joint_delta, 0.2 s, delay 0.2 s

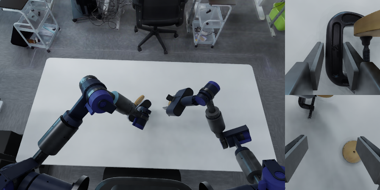R joints 138 -77 -105 -104 37 116 -12, 466 -123 219, 31 34 -89, 85 -51 10, 60. L joints -26 114 -130 89 71 53 -160, 477 70 49, 34 21 -91, 73 -68 12, 23. Camera 17 15 1236, 44 1 -90, 5 -100 1

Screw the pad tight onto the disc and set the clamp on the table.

R499507504500504501495501 L543481473472547560500477
